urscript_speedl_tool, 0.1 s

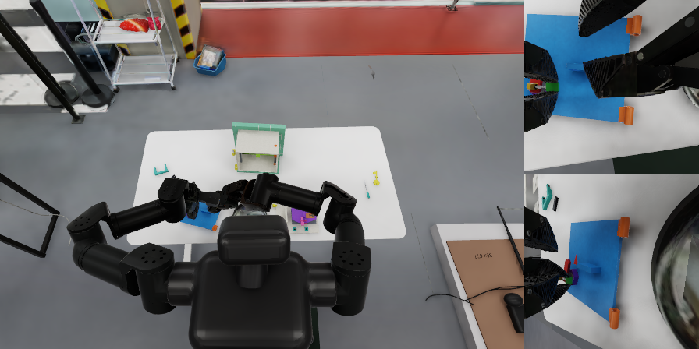R -232 1167 508, -70 71 7, -10 1 -100, 26. L -296 1207 484, -2 100 0, -17 0 -98, 11. Camera 1256, -1 87 49, 100 1 0

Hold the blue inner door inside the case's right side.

speedl(in_tool([0.000, 0.000, 0.000, 0.00, 0.00, 0.00]), a=5) # right
rq_move(185) # right
speedl(in_tool([0.017, 0.013, -0.004, -0.05, -0.06, 0.41]), a=5) # left
rq_move(255) # left
